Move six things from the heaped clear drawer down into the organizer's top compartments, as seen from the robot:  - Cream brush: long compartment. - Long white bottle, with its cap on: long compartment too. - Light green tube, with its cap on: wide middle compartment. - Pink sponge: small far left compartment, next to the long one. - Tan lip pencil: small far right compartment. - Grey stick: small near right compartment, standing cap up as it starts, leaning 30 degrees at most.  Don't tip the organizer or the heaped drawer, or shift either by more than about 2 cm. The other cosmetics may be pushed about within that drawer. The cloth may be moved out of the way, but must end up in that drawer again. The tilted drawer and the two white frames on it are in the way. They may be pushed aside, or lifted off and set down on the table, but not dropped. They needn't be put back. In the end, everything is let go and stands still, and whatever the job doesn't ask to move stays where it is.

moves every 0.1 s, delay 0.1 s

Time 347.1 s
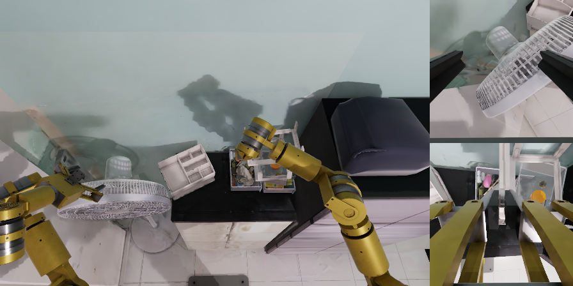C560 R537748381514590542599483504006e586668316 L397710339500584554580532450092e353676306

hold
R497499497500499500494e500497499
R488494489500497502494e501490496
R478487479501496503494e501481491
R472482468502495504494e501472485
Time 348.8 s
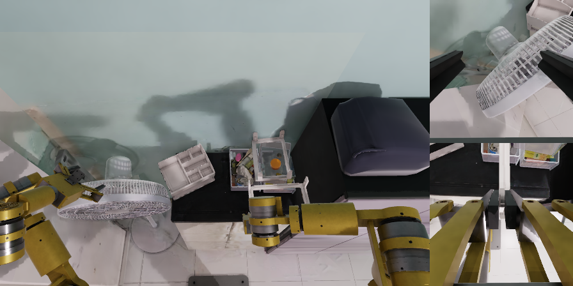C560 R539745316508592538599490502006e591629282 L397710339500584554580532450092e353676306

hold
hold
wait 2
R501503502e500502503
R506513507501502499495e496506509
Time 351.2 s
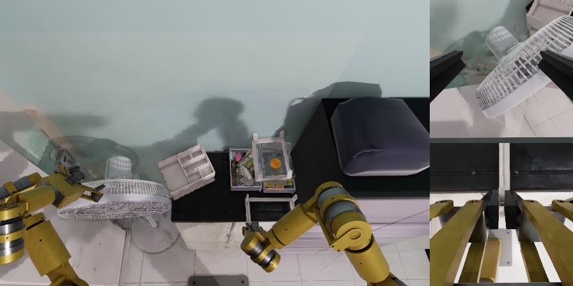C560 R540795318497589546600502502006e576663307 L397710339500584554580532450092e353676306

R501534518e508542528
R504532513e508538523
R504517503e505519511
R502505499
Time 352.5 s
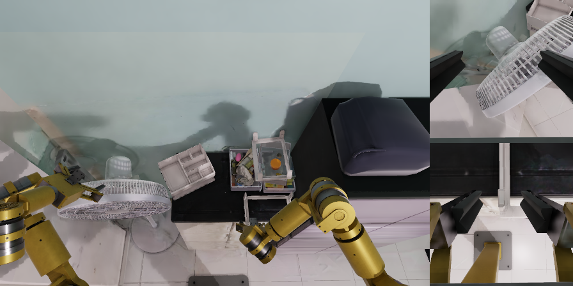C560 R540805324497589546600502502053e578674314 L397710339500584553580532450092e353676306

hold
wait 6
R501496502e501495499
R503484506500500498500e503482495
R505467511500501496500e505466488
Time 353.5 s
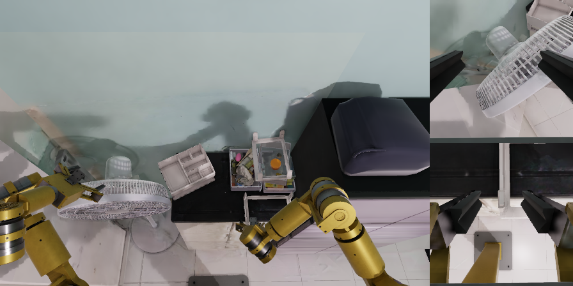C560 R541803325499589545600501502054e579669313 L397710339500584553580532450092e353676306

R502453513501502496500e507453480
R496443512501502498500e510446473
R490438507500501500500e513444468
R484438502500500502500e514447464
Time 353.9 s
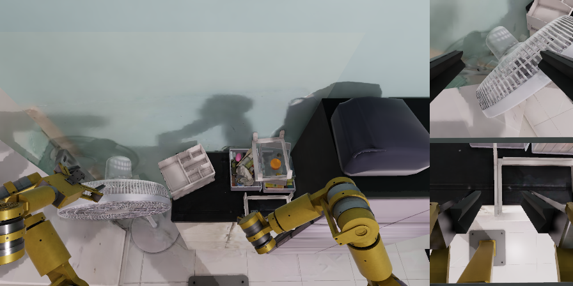C560 R541783327504590543600495501054e583652304 L397710339500584554580532450092e353676306

R480443498500500504500e513456464
R482454496500499504500e511466469
R487470498501499503500e507480480
R495487501e503492491
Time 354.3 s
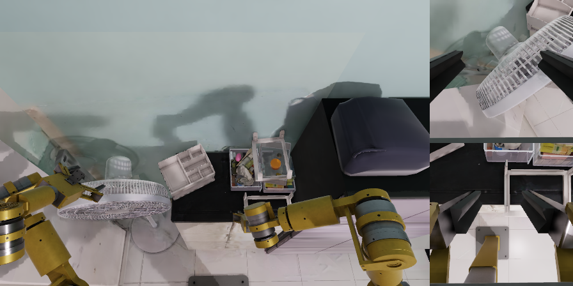C560 R535765325499590543600500502054e587638293 L397710339500584554580532450092e353676306

R499497501
hold
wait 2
R501499503e502500501
R505497510499501499500e505500504
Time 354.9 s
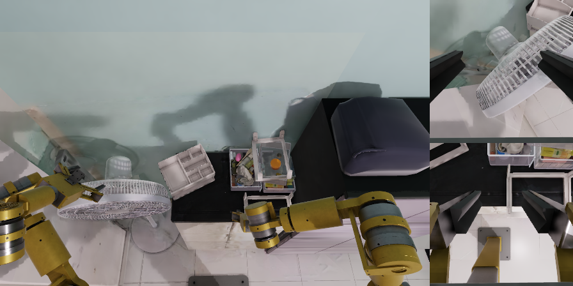C560 R534764325499590543600500502054e588636292 L397710339500584554580532450092e353676306

R511494519499501498500e510499506
R517492527498501497500e515499509
R523491533497501497500e519499511
R528491538497502497500e523499512
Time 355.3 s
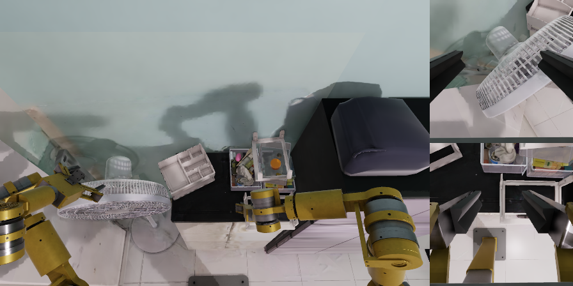C560 R541761336503591540600495503054e593636295 L397710339500584553580532450092e353676306

R535491540496502496500e524501513
R540492540495501496500e526501513
R543494539495501497500e527502512
R547496536494502498500e528503512
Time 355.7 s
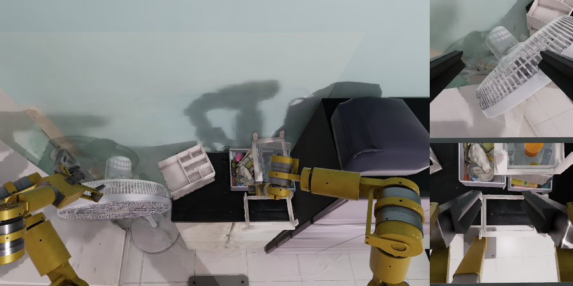C560 R557757353509593535599489504054e603636300 L397710339500584553580532450092e353676306

R547497532494502498500e526503511
R546499528495501498500e524504509
R542501522495501499500e521504508
R536501516495501499500e517504506
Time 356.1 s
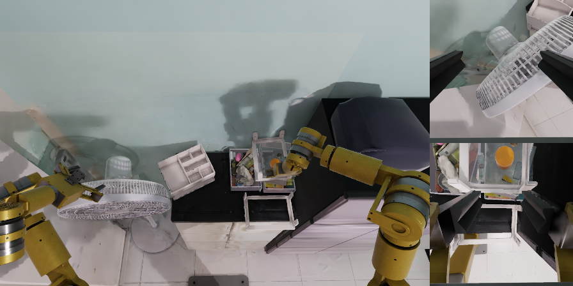C560 R575757365512595527599486505054e612638304 L397710339500584553580532450092e353676306

R527501511497500499500e512503504
R516501507e508502503
R506501503e503501501
hold
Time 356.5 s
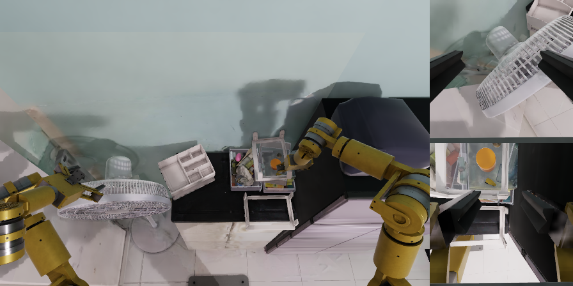C560 R583757368514596524599485505054e616638305 L397710339500584553580532450092e353676306

hold
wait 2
R502511503e500505505
R506532508e499515514
R507538506e499517516
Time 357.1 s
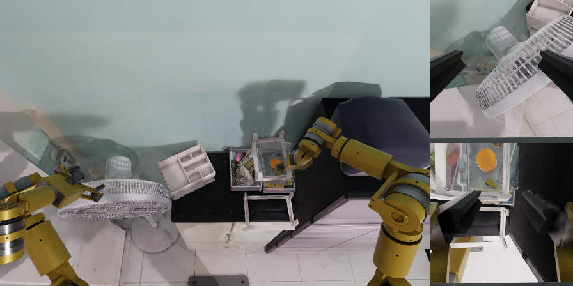C560 R583762370513596525599486505054e616640307 L397710339500584553580532450092e353676306

R505523500e499510509
R502506499
hold
hold
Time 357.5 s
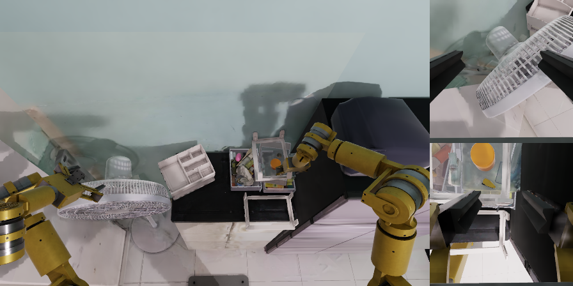C560 R584768370513596524599485505054e616643310 L397710339500584553580532450092e353676306

hold
R500500500499500500460
R500500500499500500460
R499500500500500500460
R500501500500500500477
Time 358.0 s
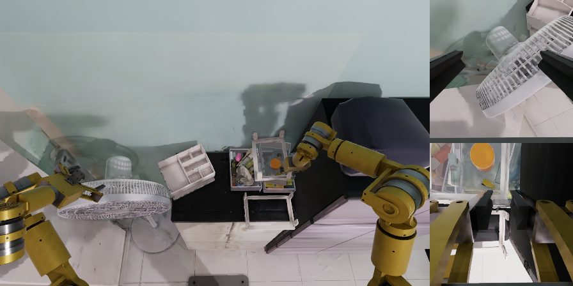C560 R585768371513596524599485505022e616643310 L397710339500584553580532450092e353676306

R500501500500500500480
R500500500500500500480
R500500500500500500480
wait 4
R494488494502501503490e503488490
R483465482505502507490e508469470
R483458480505502507490e509465464
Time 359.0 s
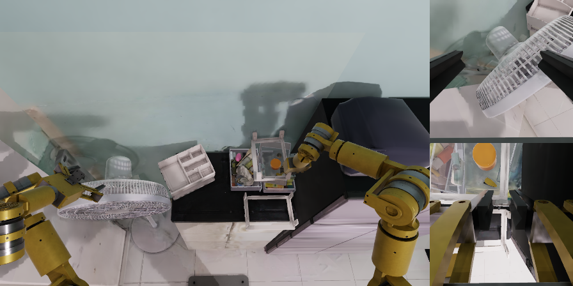C560 R581763367509596526599490503021e617640307 L397710339500584553580532450092e353676306

R492475491503501504490e505481479
R499493499
hold
hold
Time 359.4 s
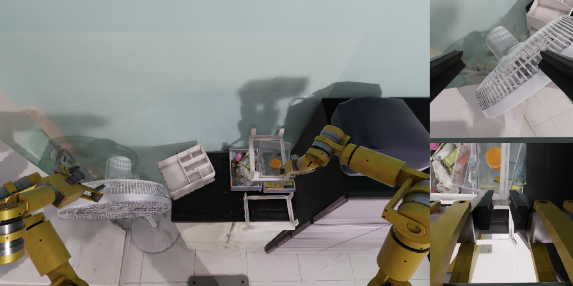C560 R579757364506596528600494502021e618633300 L397710339500584553580532450092e353676306

hold
R496499498e497499498
R484498493501499501490e492498497
R470496487502499501490e486496494
R457495478503499502490e479496492
R448497469503499502490e474495489
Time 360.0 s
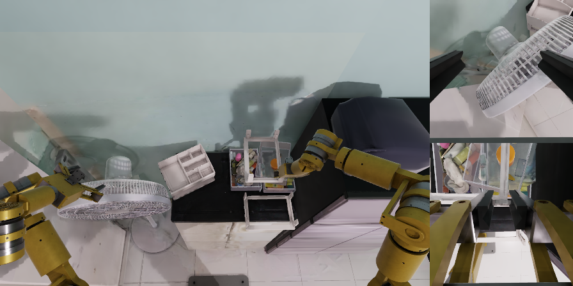C560 R568755358503595530600496501021e613632298 L397710339500584553580532450092e353676306

R445499460503498502490e469495486
R445503453502497502490e466496484
R449508446501498502490e465498482
R455512442e464500482
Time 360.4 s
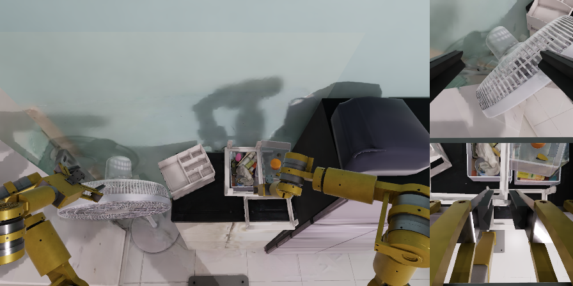C560 R545757339499595533600501501021e601631292 L397710339500584553580532450092e353676306

R464515440e465501481
R473518442e468502481
R481518447499498500490e473503483
R488516455e478503486
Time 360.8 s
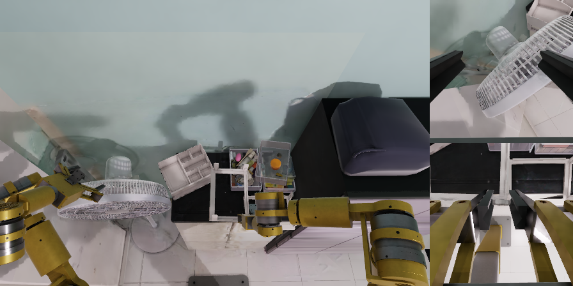C560 R533763314498595532600502502021e588632285 L397710339500584553580532450092e353676306

R494513467500500499490e483504489
R497508480e488503493
R500504491e494500493
R500501497e497497492
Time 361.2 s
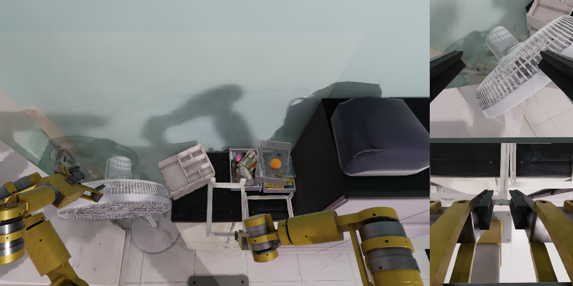C560 R532767305499595531600501502021e584633283 L397710339500584553580532450092e353676306

Re498497492
Re498497492
Re498497492
R501506502e497505507
R503522504500500498490e491518519
R505541504e483533531
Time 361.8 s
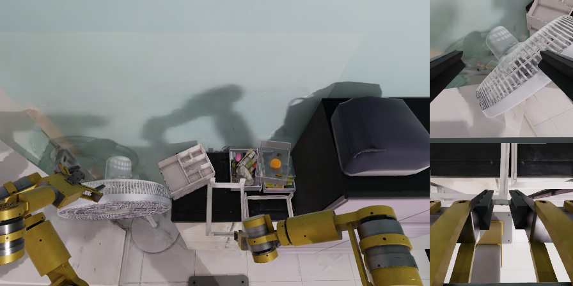C560 R533770307500594533600500501021e582639288 L397710339500584553580532450092e353676306

R502555498e479543533
R498557493e478546528
R495550487497499501490e479539517
R495534485497499501490e484517500
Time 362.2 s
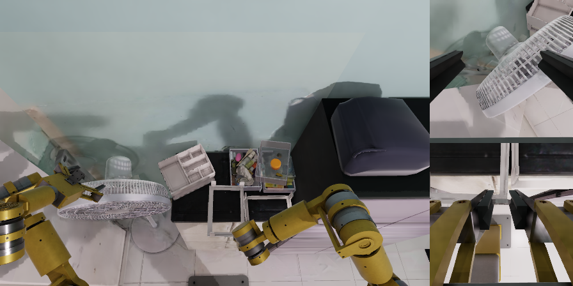C560 R531791307499595532600501501021e576656303 L397710339500584553580532450092e353676306

R499515492e489497488
R500505495e491483481
Re493477478
Re493476478
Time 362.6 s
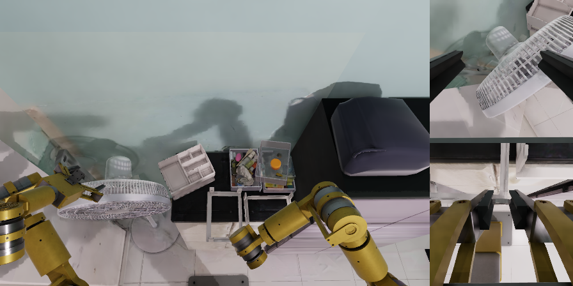C560 R531795305499595531600500502021e575665308 L397710339500584553580532450092e353676306

Re493476478
R501510503e499507503
R502530510e496520507
R503535509e495523507
R503520501e496509501
R502506497e497496495
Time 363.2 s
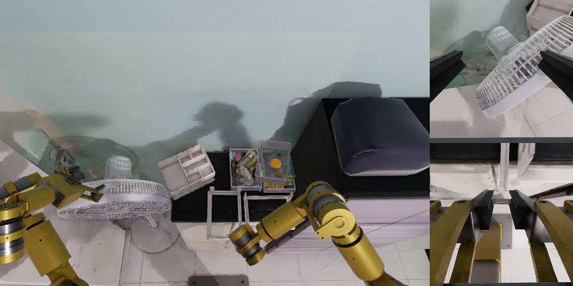C560 R532805308499595531600500502021e574672311 L397710339500584553580532450092e353676306

Re497491494
Re497490493
Re497490493
R500500500500500500530
R500500501500500500530
R500500501500500500526
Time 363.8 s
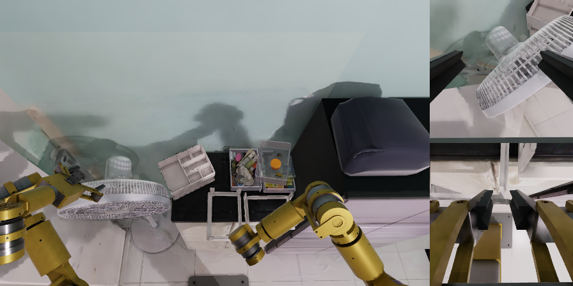C560 R532805308499595531600500502041e574673311 L397710339500584553580532450092e353676306

R500500500500500500508
hold
hold
hold
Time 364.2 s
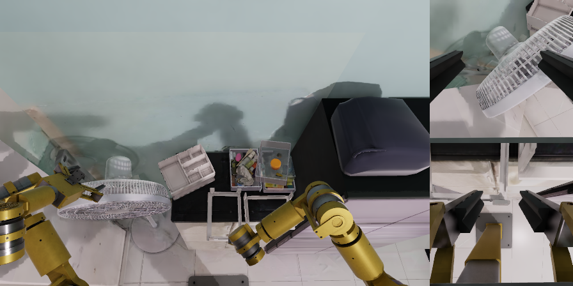C560 R532805308499595531600500502048e575670310 L397710339500584553580532450092e353676306

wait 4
R502494504e503493499
R506476513500500498500e509474495
R508454524501501497500e516453487
R503438528e521441479
R496432524502501502500e524440473
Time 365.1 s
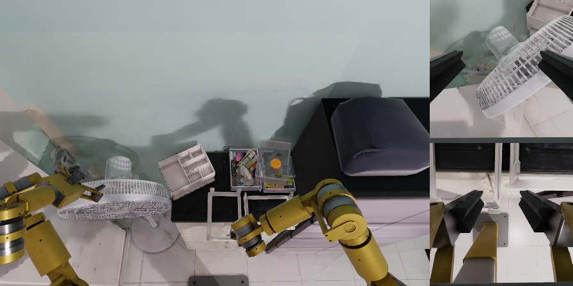C560 R535790314503595530600496503048e579658306 L397710339500584553580532450092e353676306

R491438517501501504500e522449472
R491457511501501504500e515467479
R495480507e506486490
R499495503
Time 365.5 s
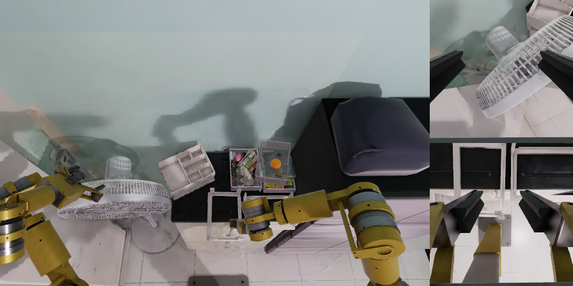C560 R531772318499595531600501502048e586643299 L397710339500584553580532450092e353676306

hold
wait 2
R497501508e500503502
R489503531501501502500e501510511
R484507561503503505500e504520521
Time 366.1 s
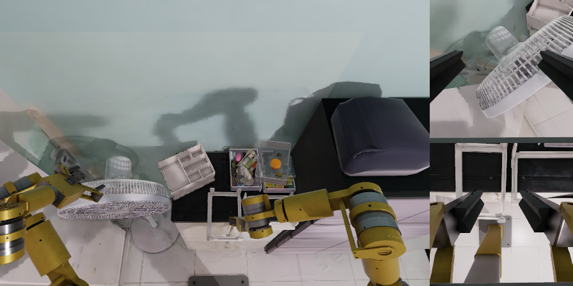C560 R529772324498595532600502502048e587645301 L397710339500584553580532450092e353676306

R489513587505504505500e506529529
R504518605507505502500e506536532
R523521611509505498500e506539530
R536521602510504496500e507537525
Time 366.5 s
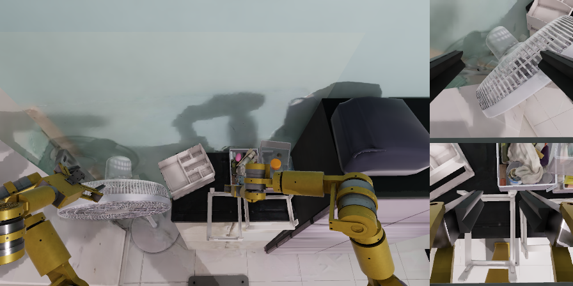C560 R529777366497590543600505498048e589656311 L397710339500584553580532450092e353676306

R539519581508503495500e506531519
R529513549505503496500e504520512
R513506517e501509505
R502502502
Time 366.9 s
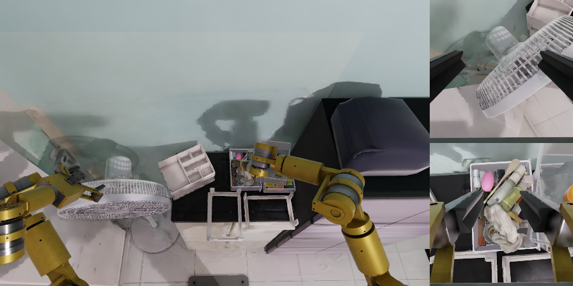C560 R540782390503586551600500495048e590666317 L397710339500584553580532450092e353676306

hold
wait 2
R502506499
R503512499
R504514499
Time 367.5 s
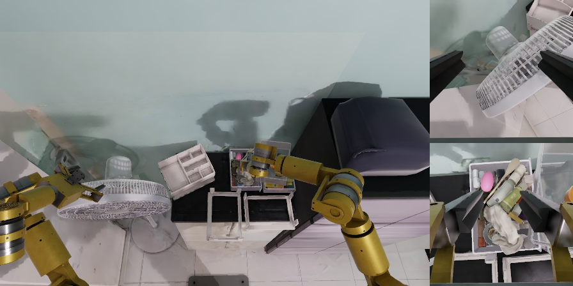C560 R540784390502586551600501495048e591667318 L397710339500584553580532450092e353676306

R504515499e507512509
R504515498e509514510
R501510497
R507504499
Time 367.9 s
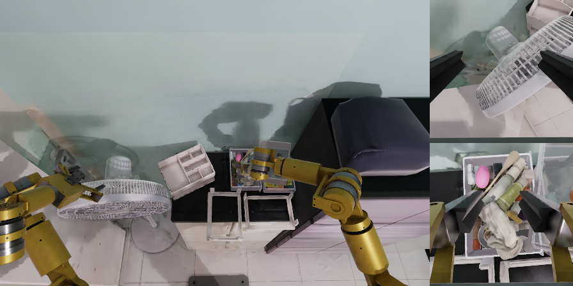C560 R541789389502586551600501495048e593670320 L397710339500584553580532450092e353676306

R512500500
R515500500
R509499501e513501505
R510499500e514502506
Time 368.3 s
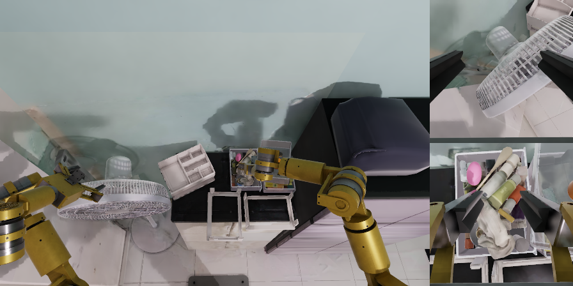C560 R546789390503586551600500495048e596670322 L397710339500584553580532450092e353676306

R511501499
R514500500
R509500500
R510500500
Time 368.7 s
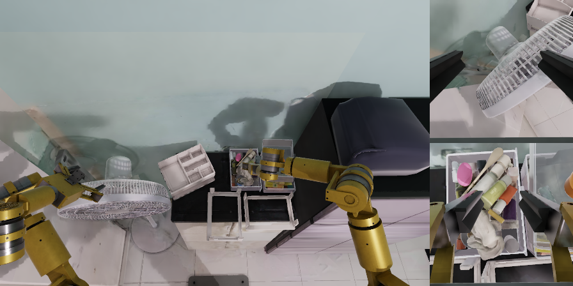C560 R550789389502586550600501495048e601669323 L397710339500584553580532450092e353676306

R513499500
R514499501
R509499501
R509500501
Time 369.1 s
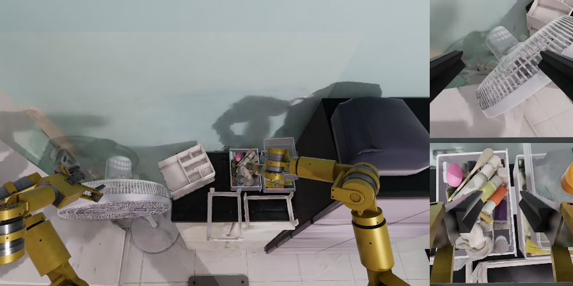C560 R555789389502586550600501495048e605668323 L397710339500584553580532450092e353676306

R510500500e512500503
R510500500
R508500500
R508499500
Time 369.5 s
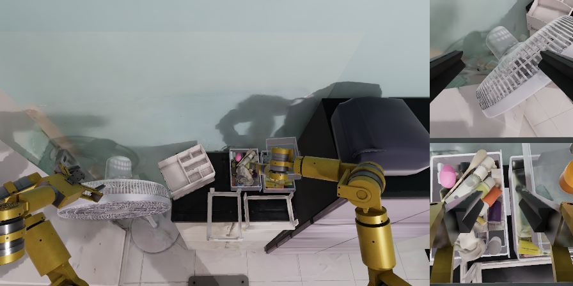C560 R558789389502586550600501495048e608667324 L397710339500584553580532450092e353676306

R505500500
R500498500
R498497500
R497497500
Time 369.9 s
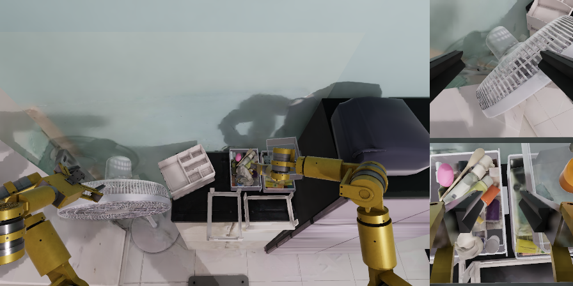C560 R559789389502587550600501495048e608667324 L397710339500584553580532450092e353676306

R496498499
R496498499
R497498500
R497498500
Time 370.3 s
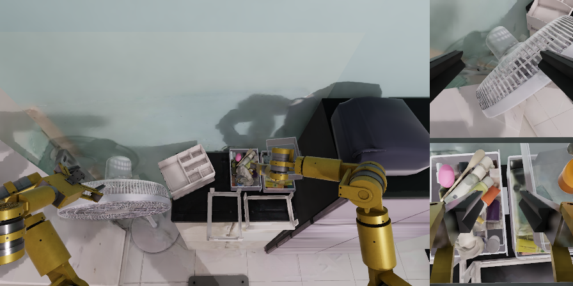C560 R558788389502586551600500494048e608667324 L397710339500584553580532450092e353676306

R497498499
R497498499
R497498500
R497499500
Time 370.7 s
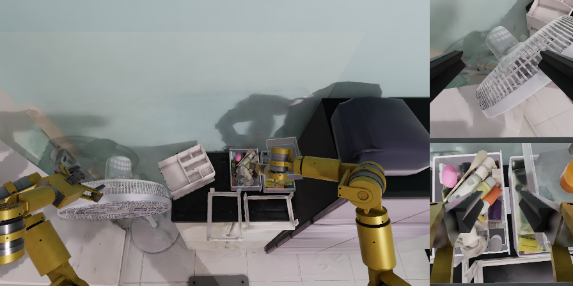C560 R557788389502586551600500494048e607667324 L397710339500584553580532450092e353676306

R498499500
R498499499
R498499499
R497498500
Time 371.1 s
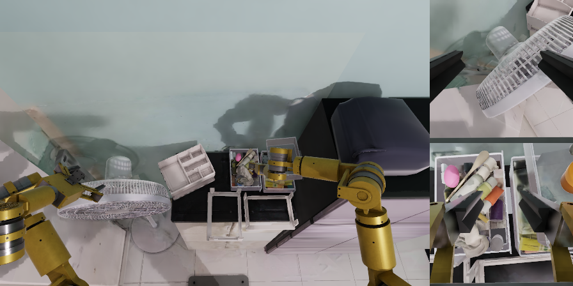C560 R556787388502586551600500495048e606666323 L397710339500584553580532450092e353676306

R497498500
R498499500
R498499499
R498499499
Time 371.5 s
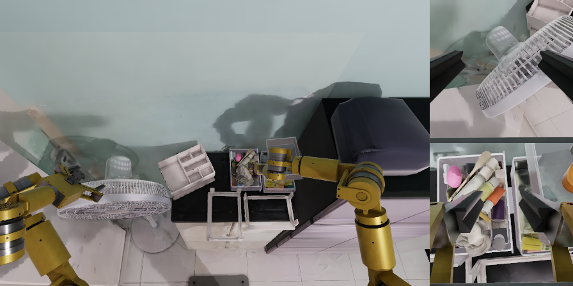C560 R555787388502586551600500494048e606666323 L397710339500584553580532450092e353676306

R498499500
hold
hold
hold
